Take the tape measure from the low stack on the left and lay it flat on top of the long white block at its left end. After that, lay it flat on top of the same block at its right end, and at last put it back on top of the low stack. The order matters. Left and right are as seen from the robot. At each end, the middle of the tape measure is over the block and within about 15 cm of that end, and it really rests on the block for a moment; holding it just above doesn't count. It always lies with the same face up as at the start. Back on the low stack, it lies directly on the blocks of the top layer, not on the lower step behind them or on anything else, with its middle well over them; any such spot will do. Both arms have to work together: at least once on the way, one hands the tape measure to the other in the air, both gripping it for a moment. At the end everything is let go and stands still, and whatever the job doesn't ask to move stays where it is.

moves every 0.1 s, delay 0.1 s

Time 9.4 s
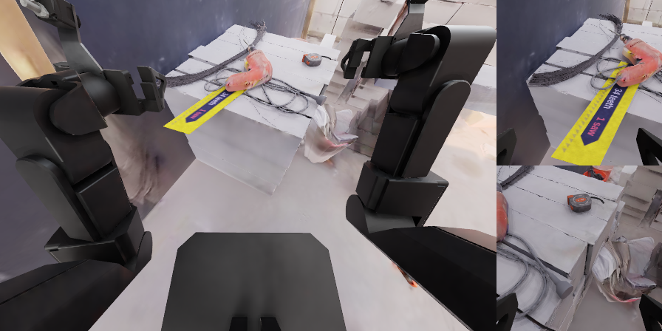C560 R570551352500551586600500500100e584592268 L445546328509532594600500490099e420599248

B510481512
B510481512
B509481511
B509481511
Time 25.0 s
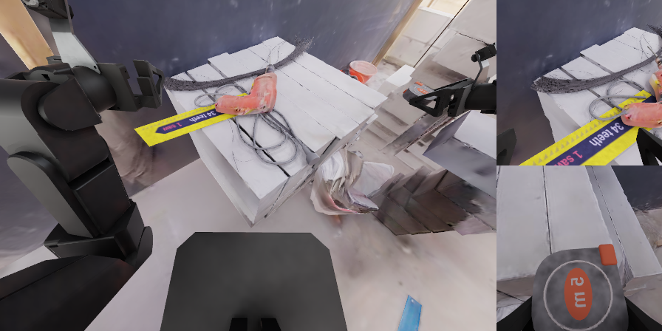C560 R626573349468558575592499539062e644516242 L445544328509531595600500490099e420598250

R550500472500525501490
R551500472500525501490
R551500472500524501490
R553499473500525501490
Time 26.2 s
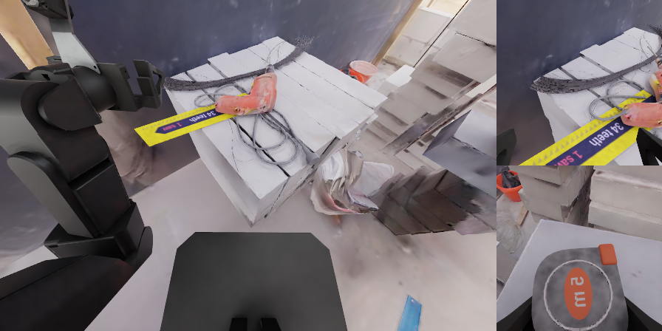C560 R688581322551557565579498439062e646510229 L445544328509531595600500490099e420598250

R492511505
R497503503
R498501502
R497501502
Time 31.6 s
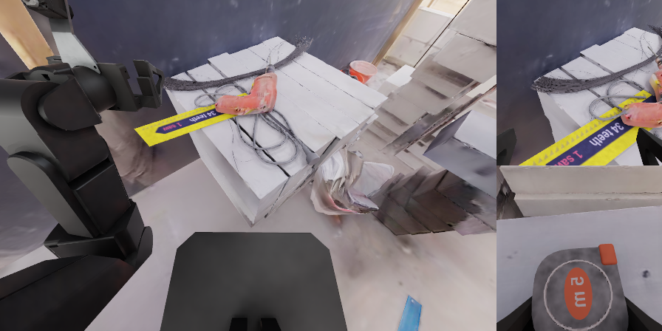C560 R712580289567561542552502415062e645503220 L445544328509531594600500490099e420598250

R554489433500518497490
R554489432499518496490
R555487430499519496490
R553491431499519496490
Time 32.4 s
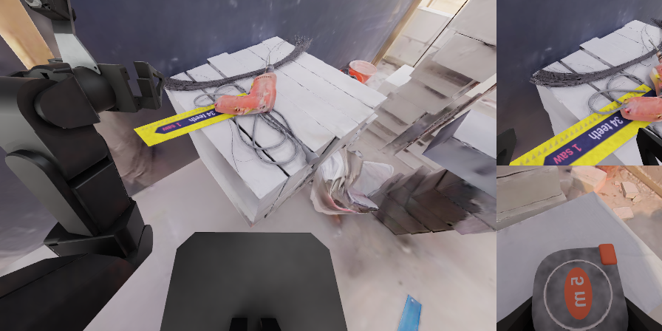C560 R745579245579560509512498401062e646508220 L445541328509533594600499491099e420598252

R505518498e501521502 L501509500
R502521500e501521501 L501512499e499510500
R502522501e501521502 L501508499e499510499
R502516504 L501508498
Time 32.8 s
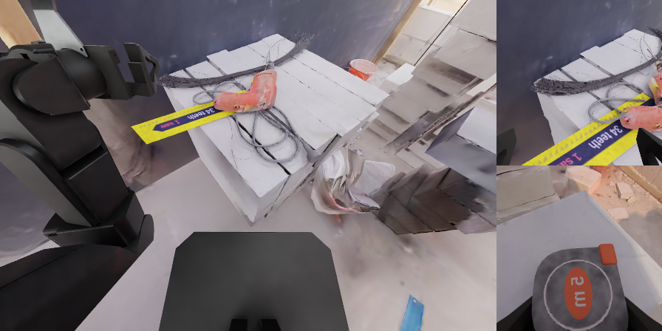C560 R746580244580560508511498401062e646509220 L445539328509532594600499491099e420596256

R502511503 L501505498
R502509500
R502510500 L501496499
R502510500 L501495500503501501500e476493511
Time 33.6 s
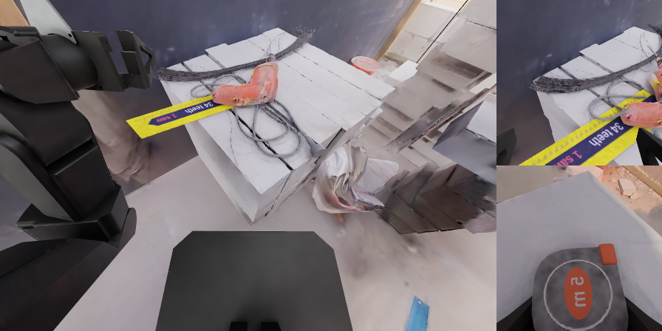C560 R746582244580559508512498401062e646510221 L445535328509532594600500490099e412589260

R500502502
R499501502502500501523 L500498500
R500501502502500501523 L500497500
R500501501502500500519
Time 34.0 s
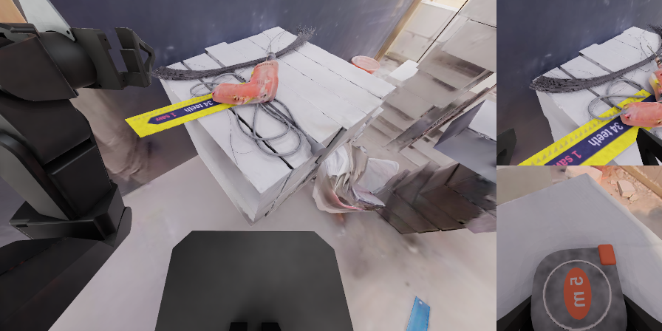C560 R747581244581559508511498401073e646511221 L446534328509532594600500490099e410588261

R500501502 Le502502500
R499501502 Le504504500
R499502501 Le505504500
Le506505499
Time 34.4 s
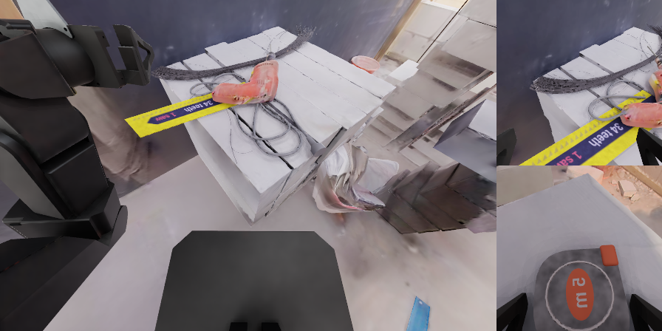C560 R746581245580559509511500401083e646511221 L445534328509532594600500491099e408587261

Le506505499
Le506505499
Le506505499
Le506505499
R500501500500500500461
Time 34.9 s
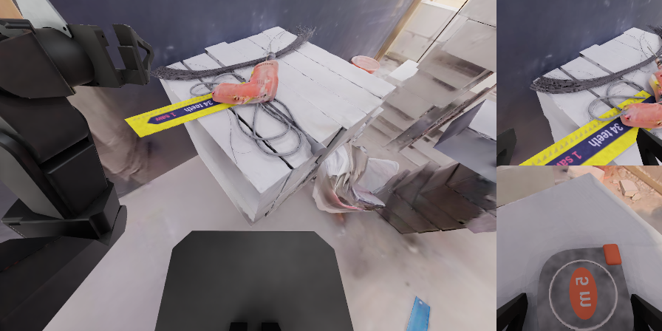C560 R746581245581559509511500401083e646511221 L445534328509532594600500491099e408586261

R500501499500500500461
R500501499500500500475
R500501500500500500484
R500501500500500500484
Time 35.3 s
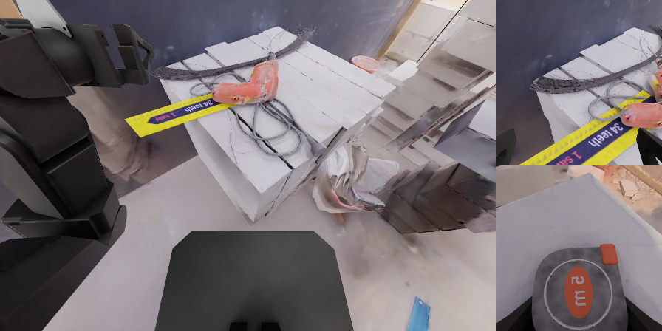C560 R746581245581558509511500401062e646510221 L445534328509532594600500491099e408586261

R500501500500500500484
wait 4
R500494499e500494500 L500494500e500495499
R500487500e500487500 L500487500e500488499
R500480499e500480500 L500481500e500481499
R501473499e500474500 L500474500e500475499
R501468498e500469500 L500470500e500470499
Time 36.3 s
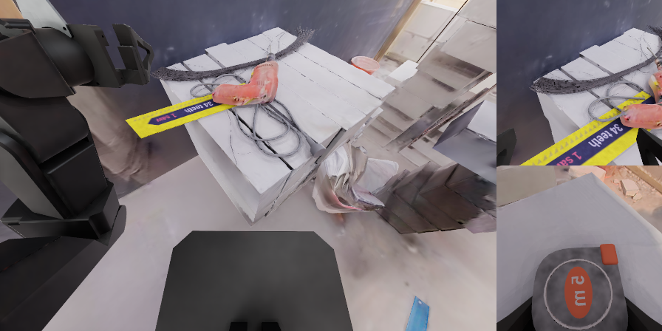C560 R746581246580559510512500401062e646510221 L445534328509532594600500491099e406585262

R502464497e500465500 L500466500e500466499
R502462495e500462500 L500462500e503465498
R502461493e500461500 L500461500e513470495
R502460493e501460500 L501463500e526479492
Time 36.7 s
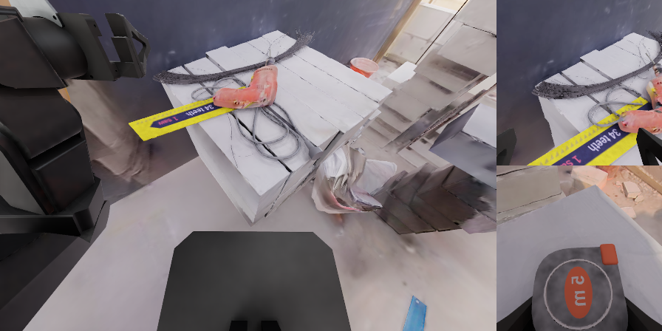C560 R746578247580559511513501401062e646508221 L445530328509532595600499491099e399577264

R502460492e501459501 L501464500e537487488
R503460492e501458502 L501463499e545493485
R503460492e502457503 L501462499e552499483
R503459492e502455504 L501462500e560507480
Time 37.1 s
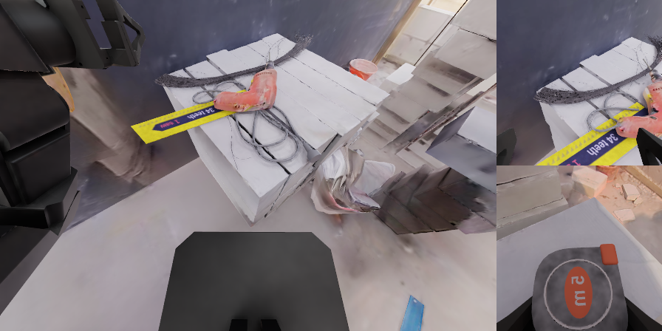C560 R746575247580559511513501401062e646506220 L445526328509531595600499491099e391567267

R503460492e502455504 L502465500e569518477
R503467492e503461505 L501472500e575532474
R503473492e503466505 L501478500e578543472
R502477492e503469506 L500482500e579547472
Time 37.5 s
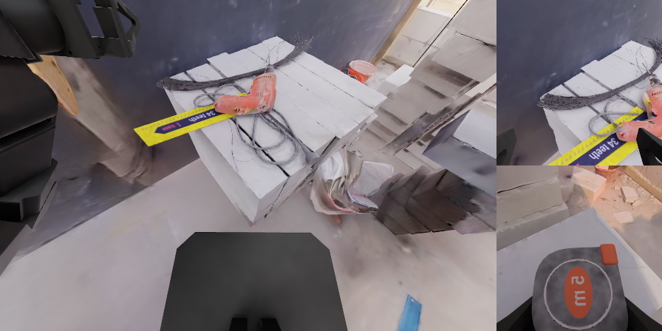C560 R746574246580559510513500401062e645505219 L445524328508531595600502491099e389562268

R502477496e503471506 L501486500e578547473
R502478497e503473507 L500485501e573541475
R503478499e503474507 L499485501e568535477
R503479499e502476507 L499485501e563531478
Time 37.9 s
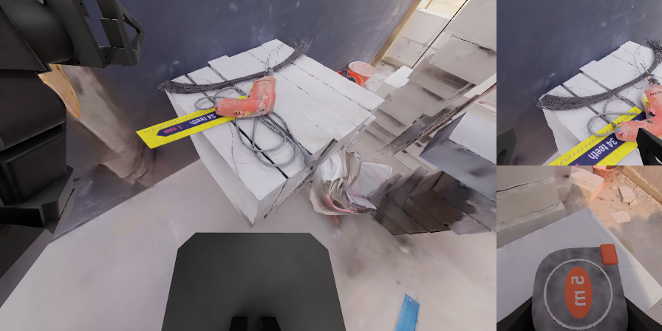C560 R746576244580559509512500401062e646506219 L446527328510531595599501489099e393570266

R501481502e502477508 L498485501e558525480
R499483506e502478508 L498485501e552520482
R499484505e502479507 L498486502e547516484
R500483502e501480505 L499486502e540509487
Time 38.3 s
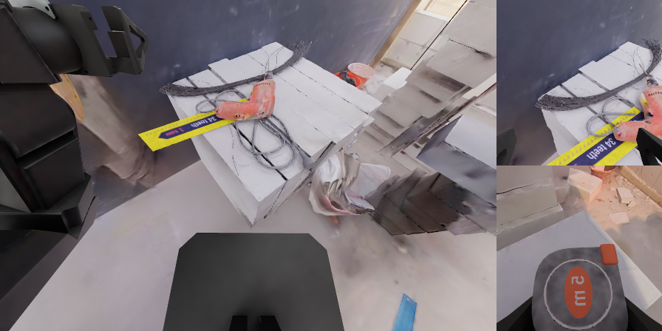C560 R746578245580559510512500401062e646508220 L446530328510531595599500490099e399578264

R501482499e501480503 L498484501e531503489
R501482499e501481503 L498484500e523498491
R500482501e500482502 L499485500e516493493
R500483503e500483502 L499485500e511490495
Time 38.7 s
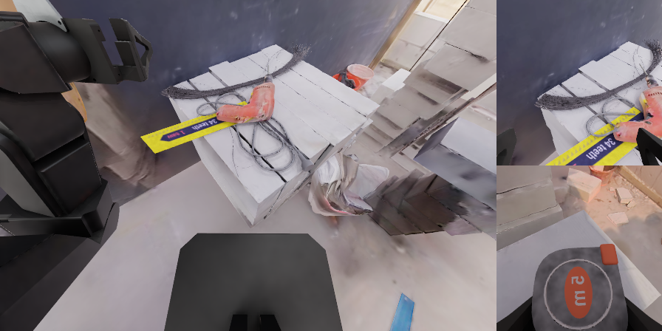C560 R746580244580559509511500401062e646510220 L446533328510532594599499490099e405584262

R500486502e500485502 L499487500e508491496
R499489503e500488502 L500489500e508494496
R499492502e500491502 L500493500e508497496
R499495502 L500496500
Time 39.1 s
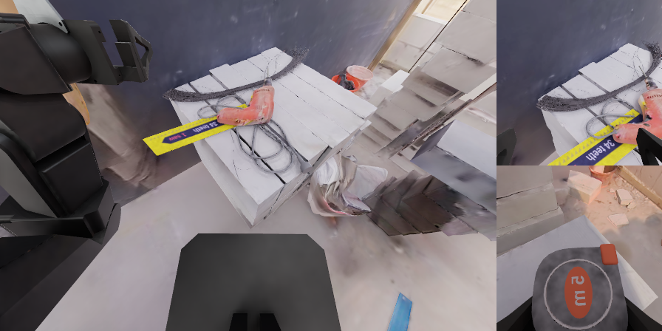C560 R746580244581559509511500401062e646510220 L445533328510532594600499490099e405585262

R499499502
R499501502
R499503501
R499503502 L500502500
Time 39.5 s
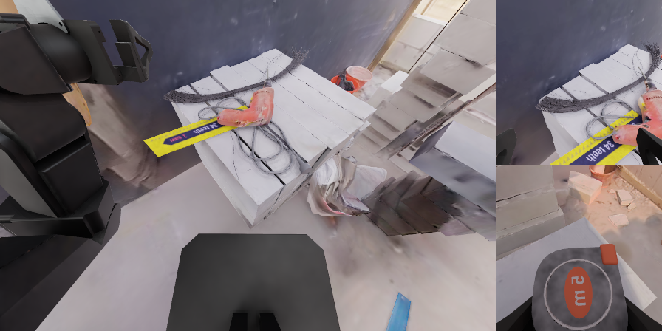C560 R746580244580559509511501401062e646510220 L445533328510531594600499490099e406584262

R499503501 L500502500
R499503501
R499501502
R500500502
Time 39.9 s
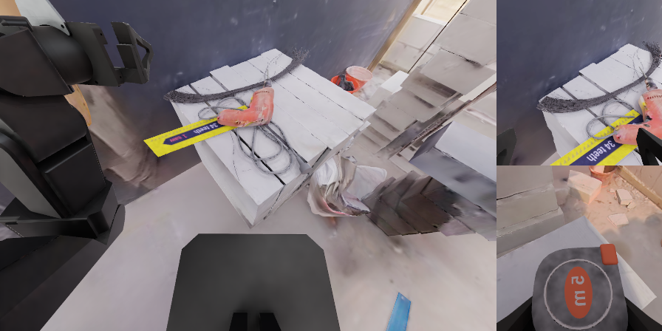C560 R746581244580559509511500401062e646510220 L445533328510531594600500490099e407586262

hold
hold
hold
hold
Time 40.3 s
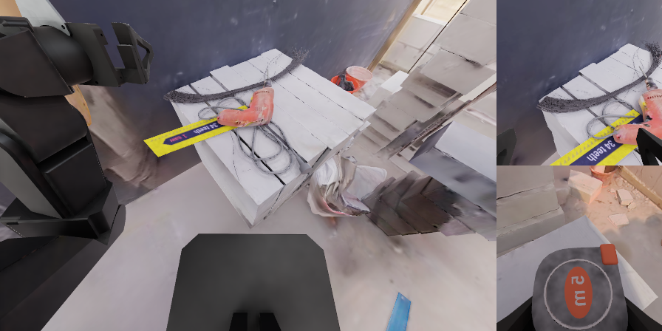C560 R746581245580559509511500401062e646510220 L445533328510531594600500490099e407586261

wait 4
R495499503500498500490
R490498506500496500490
R475499512502491502490
R466500508501487502490 Le483488498
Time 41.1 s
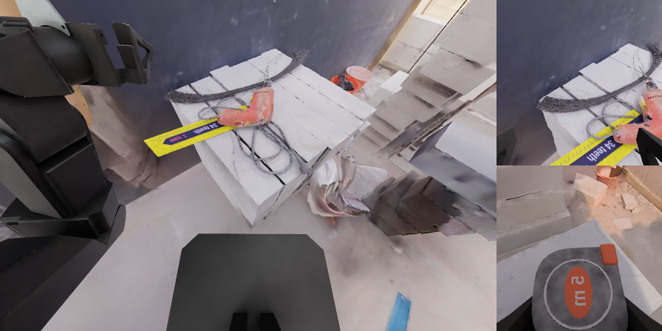C560 R743579251581557515520498402062e645509215 L445533328509531594600500490099e406585261

R452500510502482503490 L503500499500501500500e480485498
R443499517500478502490 L507502498499504504500
R434496527501474503490 L515500499500507500500
R432495531500473502490 L522502499500510500500e487488501
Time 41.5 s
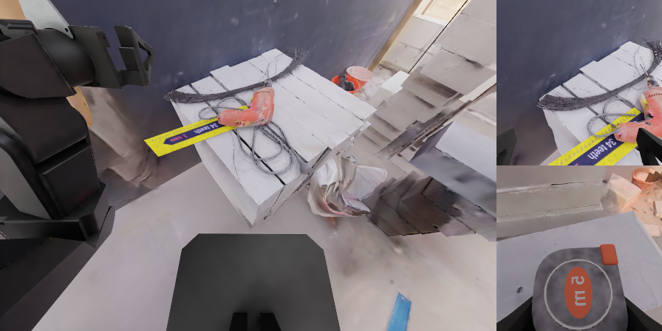C560 R724578259572558538547499412062e642506199 L447535328512533594599500487099e402583261

R432494528500474502490 L530505499499514500500e485485502
R434493525500474502490 L533507498498517502500
R435491523500474501490 L537506498498519501500
R437491523500475500490 L541508500497520501500e494487511
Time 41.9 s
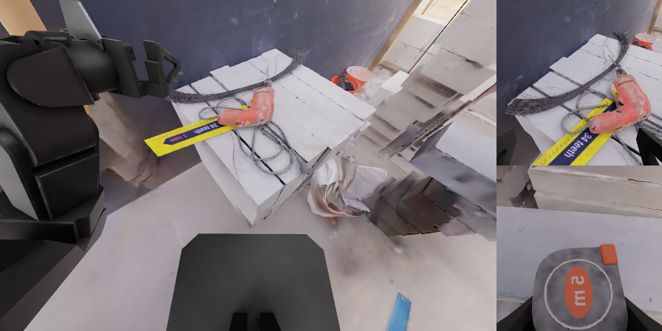C560 R698576273551559563577500437062e639503191 L461539327535536587593500463099e400580261

R436491523500475501490 L542508502497520501500e494484515
R436491522500474501490 L541508503497520503500
R437490520500475500490 L539508504497519503500
R438491519500476500490e498486503 L541508504497520502500
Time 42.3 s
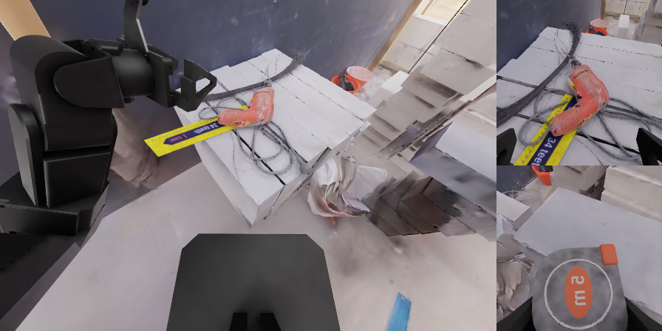C560 R673573285524558577595500470062e638500190 L478544326557541571577501437099e400577266

R436492519500475500490e500487507 L543508503497520501500e506487523
R434495520498474499490 L543509504497520502500e508486525
R431495525500473501490 L542510504497520503500
R427494528500472501490 L543509505497519502500
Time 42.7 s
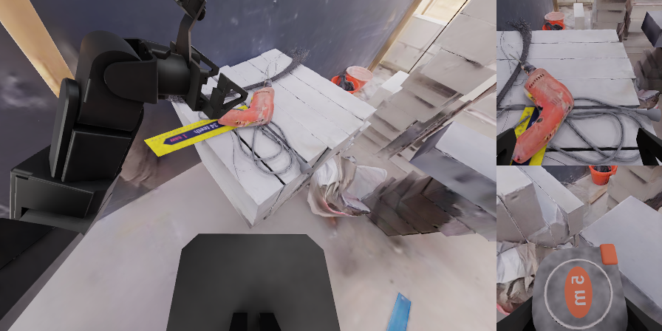C560 R649571293496558581600500505062e639498193 L496548326575545548554501416099e404574274

R430496524500474500490 L544510505497520503500
R429495522500474501490 L544510505497520503500
R428496520500473501490 L543510507497519503500
R428495521501472501490 L544511505497519503500
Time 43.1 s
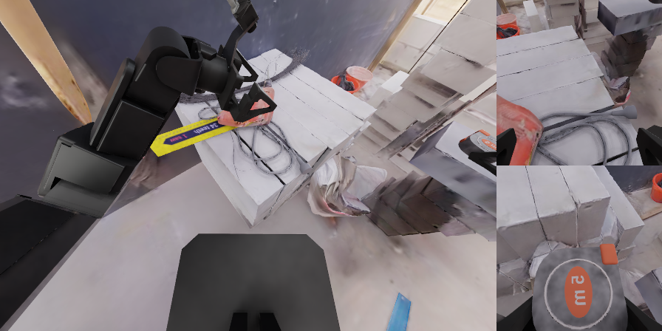C560 R622570303467559574591500540062e642501203 L513553325584549522524501403099e413571285

R429495520500473501490e508507540 L543510506498519504500
R430495520500474500490e507510545 L544510506498519504500
R429498517500473500490 L543510508498518504500
R429497517500473501490 L543511507498518504500
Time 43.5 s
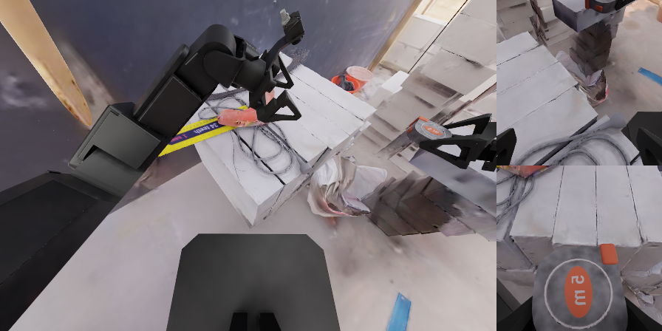C560 R599570310446559559574500567062e645505218 L528557324585553499497502400099e425566295

R435495518501475501490 L537510508498515504500
R441492520502477501490 L533508507498513504500
R456492518502483500490 L525506507499510504500
R464493515502486500490 L521504507499507503500
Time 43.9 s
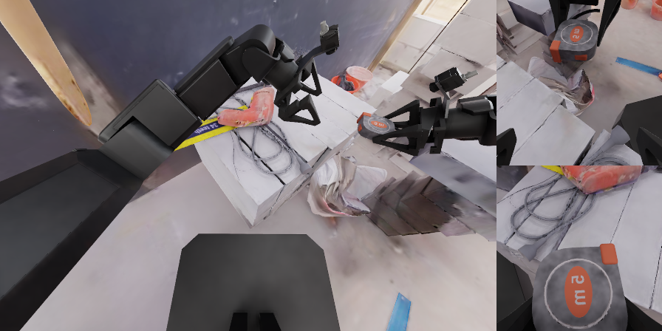C560 R573570316428559536546502589062e645512238 L542562324580556478473502404099e439559303

R478494509502491500490 L514501506499504502500
R486494508502495500490 L510499505499502502500
R495495504 L505497504
R499495503 L503496503
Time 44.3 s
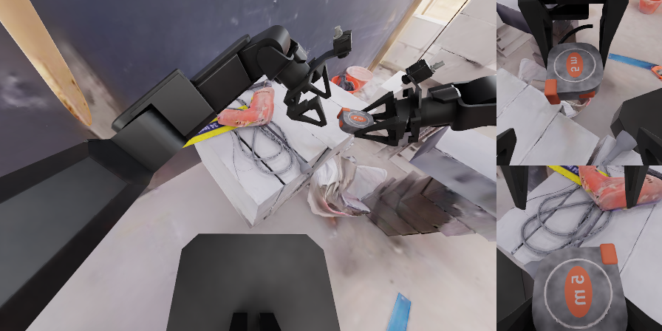C560 R565570319424559527535502594062e643515248 L547564325577558472466500406099e446556306

R500496501 L502495502
R499495501 L502495502
R499495500 L502495502
R499495500 L502495501
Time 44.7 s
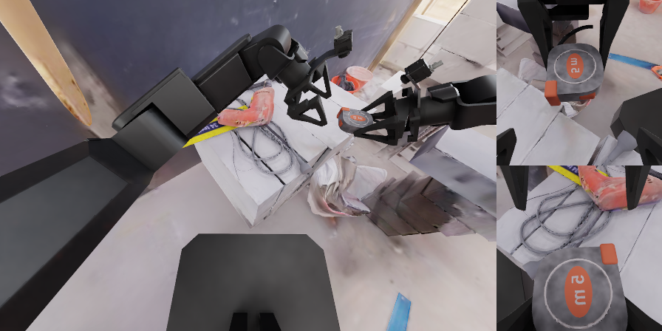C560 R565569319424559527535501594062e643515249 L547563325577558472466500406099e446555307

R499496500 L501496501
R500498500 L500498500
hold
L500498501
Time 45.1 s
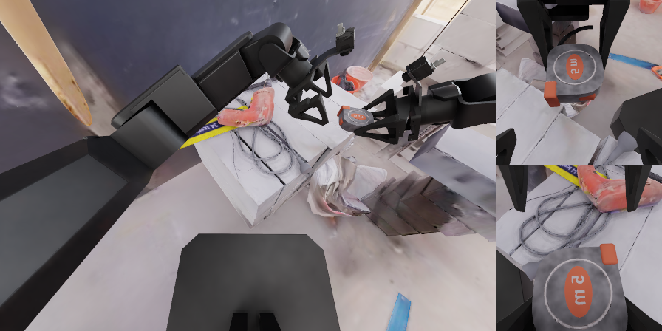C560 R565569320424559528535501594062e643515249 L547563325577558472466500406099e446554307

hold
hold
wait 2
L504501499
L508502497
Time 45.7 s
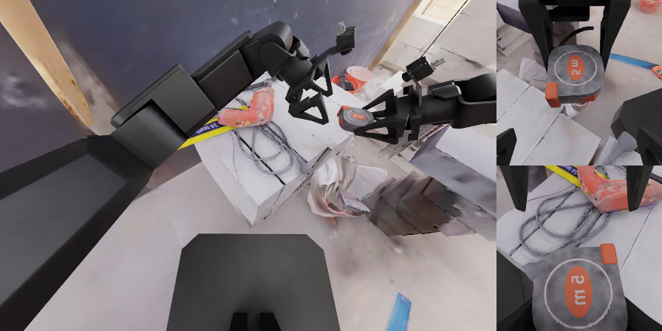C560 R565569320424559528535501594062e643515249 L547562325577558472466500406099e447554307

L518506494500499500492
L526511491500499501492
L529512487498500500490
L528516487498499500494
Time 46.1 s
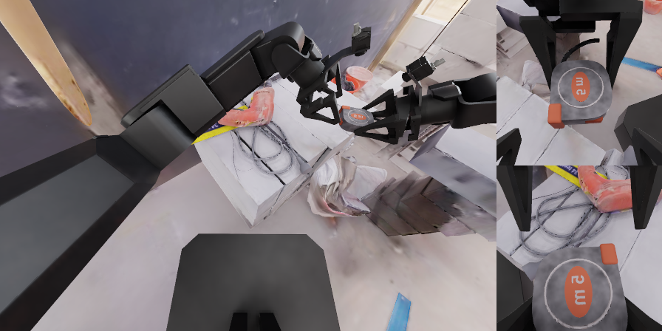C560 R565569320424559528535501594062e643515249 L555563324577558474467502406090e451555307

L518514491498499500495
L511510493e506500500
L505508498e501497501
L499508501
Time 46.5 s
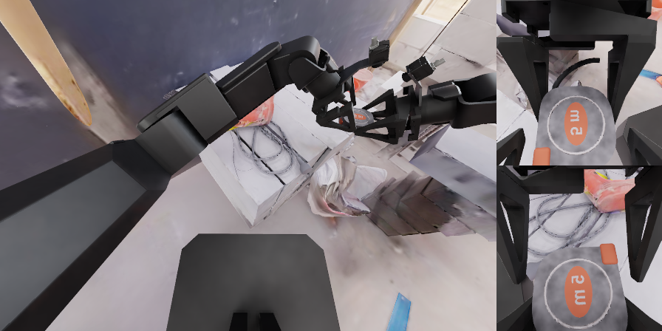C560 R565569320424559528535501594062e643515249 L562566320578556473467500405084e457557306

L498502504
L498501503
L498501503
L498501503
L499500502
L499500502
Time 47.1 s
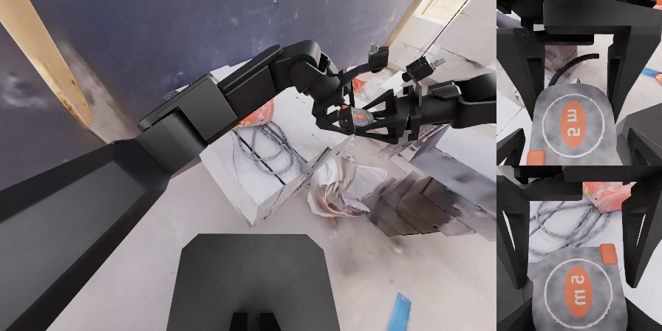C560 R565569320424559528535501594061e643515249 L562567320577557473467500405084e457557306

hold
L498501502
L497502503500499500500
L497502503
L497501502
L497501502
